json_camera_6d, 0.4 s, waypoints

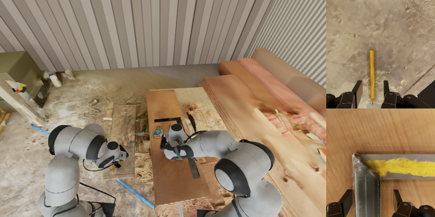R 71 367 1067, -3 72 69, 17 -68 71, 61. L -406 478 1150, -20 67 72, 69 62 -38, 34. Camera 1112, 2 -68 -74
{"right": {"position": [0.071, 0.367, 1.067], "rotation": [-0.985, -0.140, 0.097, 0.167, -0.681, 0.713], "gripper": 0.061}, "left": {"position": [-0.406, 0.478, 1.150], "rotation": [0.696, -0.420, 0.583, 0.690, 0.616, -0.379], "gripper": 0.034}}

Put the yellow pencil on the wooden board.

{"right": {"position": [0.090, 0.313, 1.010], "rotation": [-0.985, -0.141, 0.097, 0.167, -0.680, 0.714], "gripper": 0.061}, "left": {"position": [-0.406, 0.478, 1.150], "rotation": [0.695, -0.420, 0.583, 0.690, 0.617, -0.378], "gripper": 0.034}}
